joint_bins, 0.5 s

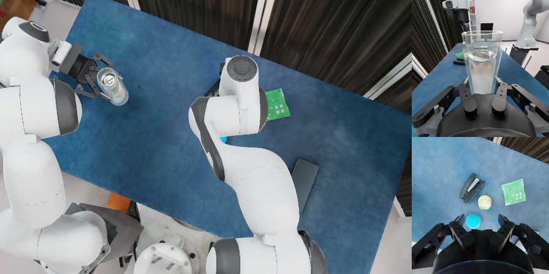R joints 7 28 25 -107 -13 132 -35, 546 64 136, -3 1 -100, 47 -88 -3, 85. L joints 21 35 25 -115 -55 82 117, 419 402 118, 8 -92 -38, -100 -9 1, 59. Camera 218 -64 1473, 16 11 -98, 53 -85 -1

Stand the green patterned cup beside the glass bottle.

127 138 127 132 122 133 114 254 128 131 128 129 127 128 129 59
